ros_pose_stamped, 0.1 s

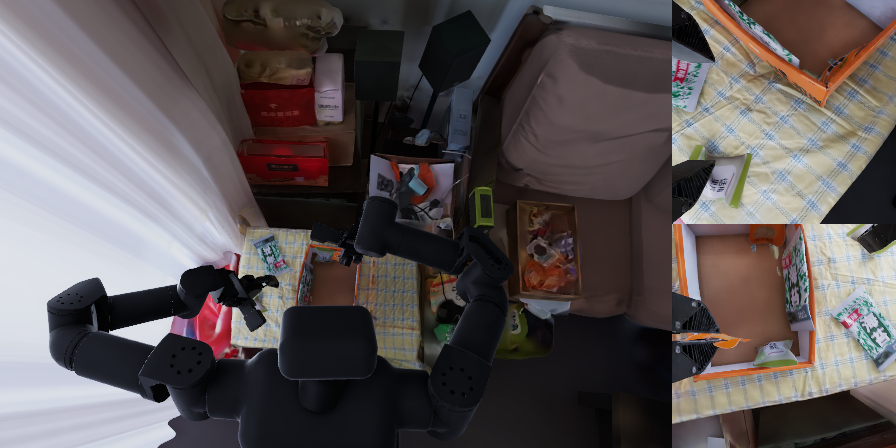R 368 -28 189, 4 18 -98, 98 -19 0, 7. L 253 209 99, 12 -29 -95, -61 73 -30, 87. Camera 38 -21 1417, 33 2 -94, 7 -100 0
right_pose: {position: {x: 0.3681, y: -0.0278, z: 0.1891}, orientation: {x: -0.770, y: -0.632, z: -0.071, w: 0.058}}
right_gripper: {position: 0.0075}
left_pose: {position: {x: 0.2527, y: 0.2090, z: 0.0986}, orientation: {x: -0.330, y: 0.931, z: -0.159, w: 0.006}}
left_gripper: {position: 0.0872}

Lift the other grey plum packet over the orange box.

right_pose: {position: {x: 0.3776, y: -0.0335, z: 0.1855}, orientation: {x: -0.750, y: -0.660, z: -0.048, w: -0.004}}
right_gripper: {position: 0.0000}
left_pose: {position: {x: 0.2387, y: 0.2425, z: 0.0759}, orientation: {x: -0.271, y: 0.961, z: -0.061, w: -0.003}}
left_gripper: {position: 0.0875}
